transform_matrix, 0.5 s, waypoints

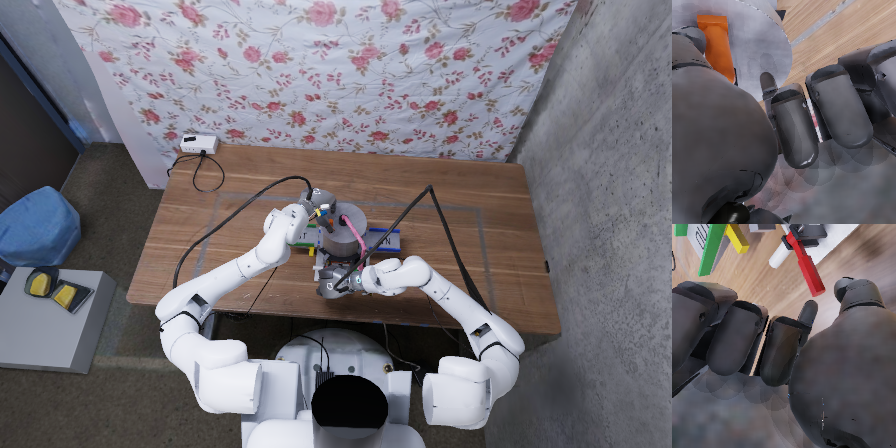R 364 31 107, 57 -1 -82, -2 -100 0, 23, tips -57 -147 228, -55 -178 229, -21 -142 134, -1 -145 130, 17 -145 120. L 537 53 221, -1 1 -100, 100 -2 -1, 58, tips -84 134 217, -83 205 217, -35 150 115, -15 151 116, 7 157 113. Camera -93 26 1264, 51 0 -86, 5 -100 2
right matrix: 0.822 -0.018 0.570 0.364 -0.015 -1.000 -0.010 0.031 0.570 0.000 -0.822 0.107; gripper: 0.023; thumb: -0.057 -0.147 0.228; index: -0.055 -0.178 0.229; middle: -0.021 -0.142 0.134; ring: -0.001 -0.145 0.130; little: 0.017 -0.145 0.120
left matrix: 0.018 1.000 -0.009 0.537 1.000 -0.018 0.008 0.053 0.008 -0.009 -1.000 0.221; gripper: 0.058; thumb: -0.084 0.134 0.217; index: -0.083 0.205 0.217; middle: -0.035 0.150 0.115; ring: -0.015 0.151 0.116; little: 0.007 0.157 0.113

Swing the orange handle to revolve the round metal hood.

right matrix: 0.822 -0.018 0.570 0.364 -0.015 -1.000 -0.011 0.031 0.570 0.000 -0.822 0.107; gripper: 0.025; index: -0.055 -0.177 0.229
left matrix: 0.010 1.000 0.000 0.544 1.000 -0.010 0.008 0.059 0.008 0.000 -1.000 0.222; gripper: 0.060; thumb: -0.084 0.135 0.217
